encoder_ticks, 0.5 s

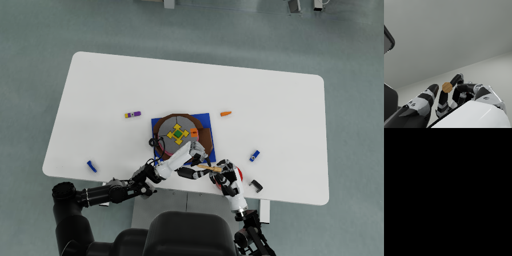R joints -22 -11 61 116 -47 7 24, 284 -100 278, 19 55 82, 95 11 -29, 26, tips 13 127 187, 15 173 205, -4 127 155, -24 136 149, -45 144 144. L joints -39 19 -16 -98 71 37 -30, 283 -74 292, -35 -86 36, 90 -19 40, 7, tips 17 114 198, 13 157 212, 23 124 157, 41 135 149, 59 146 140. Camera 66 -23 1223, 34 1 -94, 9 -100 2
1799,1922,2742,3366,1517,2123,2315,26,13,127,187,15,173,205,-4,127,155,-24,136,149,-45,144,144,1606,2263,1864,933,2858,2470,1706,7,17,114,198,13,157,212,23,124,157,41,135,149,59,146,140

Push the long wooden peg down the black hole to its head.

1799,1920,2743,3368,1517,2120,2313,0,10,131,185,14,166,205,-4,127,155,-24,136,149,-45,144,144,1606,2262,1863,933,2858,2469,1706,19,16,112,199,12,161,213,23,124,157,41,135,149,59,146,140
